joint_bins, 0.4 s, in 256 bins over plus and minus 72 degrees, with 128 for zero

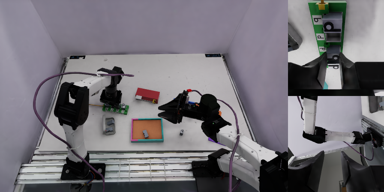R joints 25 54 22 26 -46 100, 187 -57 244, 33 94 -9, -27 0 -96, 36. L joints -21 114 83 -61 -10 -100, 345 167 42, 4 17 -98, 98 -20 0, 26. Camera -172 7 881, 56 1 -83, -2 -100 -2

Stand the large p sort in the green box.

128 128 128 128 128 128 109 128 129 129 128 128 129 122
